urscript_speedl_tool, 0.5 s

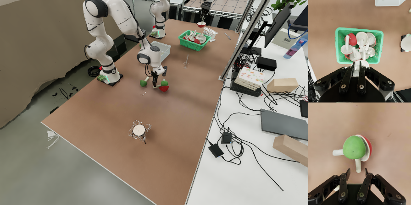R -7 814 818, 0 100 1, -19 1 -98, 56. L 540 577 1606, -7 100 7, -80 -10 59, 19. Camera 874, -2 80 59, 100 2 0

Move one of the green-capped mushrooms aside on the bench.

speedl(in_tool([0.000, 0.000, 0.063, -0.01, 0.01, 0.00]), a=5) # right
rq_move(209) # right
speedl(in_tool([0.005, 0.015, 0.104, 0.01, 0.00, 0.01]), a=5) # left
rq_move(254) # left
